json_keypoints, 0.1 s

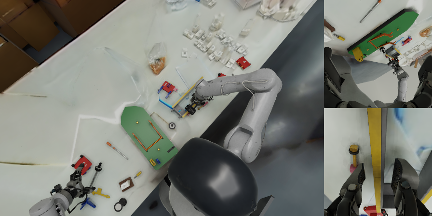R 300 -415 35, 0 0 -100, 100 -3 0, 43. L 441 342 253, 17 -54 -83, 79 -43 44, 119. Camera 209 44 1186, 20 -22 -95, -74 -68 0
{"right": {"points": [301.0, -414.7, 154.5, 269.1, -414.1, 34.7, 331.7, -416.0, 34.4]}, "left": {"points": [419.8, 406.6, 351.8, 495.2, 312.5, 283.4, 386.0, 372.2, 221.8]}}

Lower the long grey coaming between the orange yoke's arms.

{"right": {"points": [300.8, -414.2, 154.7, 271.7, -413.5, 34.8, 329.5, -415.2, 34.7]}, "left": {"points": [419.8, 406.5, 351.9, 495.7, 312.3, 283.6, 385.5, 372.6, 221.6]}}
